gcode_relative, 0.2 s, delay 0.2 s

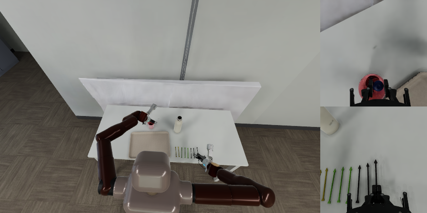R 348 -347 30, 68 19 -71, -2 -96 -28, 3. L 615 79 112, 44 -24 -86, -48 -88 0, 25. Camera -118 -35 1232, 63 4 -77, 7 -100 1

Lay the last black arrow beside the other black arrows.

T1 G91 G1 X0.1 Y0.0 Z-2.8 A0.0 B0.0 C0.0 S0.0
T2 G91 G1 X-0.6 Y-0.5 Z-3.1 A0.0 B0.0 C0.0 S9.3
